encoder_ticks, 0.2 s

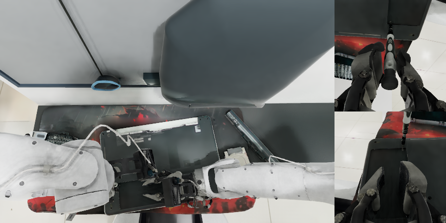R joints -30 -56 -30 -89 -54 -10 -33, 188 77 51, -13 98 -16, 99 13 1, 21. L joints -17 -46 34 -137 9 16 -66, 202 159 142, -2 3 -100, -97 -25 1, 16. Camera 187 9 760, 33 1 -94, 0 -100 -1
1707,1406,1706,1032,1431,1937,1674,21,1857,1523,2432,491,2149,2235,1300,16

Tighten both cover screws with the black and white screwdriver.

1707,1408,1704,1030,1430,1939,1682,21,1854,1521,2439,490,2166,2203,1301,0
